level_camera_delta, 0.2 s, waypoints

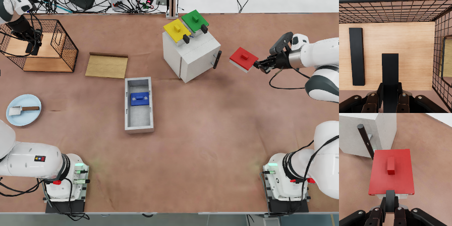R 430 837 554, -43 82 38, 67 0 74, 17. L -662 825 671, -2 100 0, 100 2 -4, 26. Camera 1044, 0 94 34, 100 0 0

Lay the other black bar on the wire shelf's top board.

R500501500500500500484 L497516541500500498474
